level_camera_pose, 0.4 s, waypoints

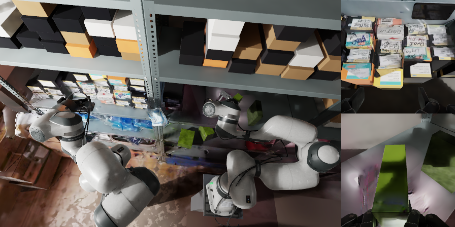R 396 1028 623, 54 70 46, 66 -2 -75, 43. L -463 835 565, 6 52 85, -100 0 7, 89. Camera 1520, 2 87 49, 100 -2 0
R599757406554570546566498425043 L384709391506552585400500507089

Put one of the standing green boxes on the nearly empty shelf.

R602757406551569551571499429003
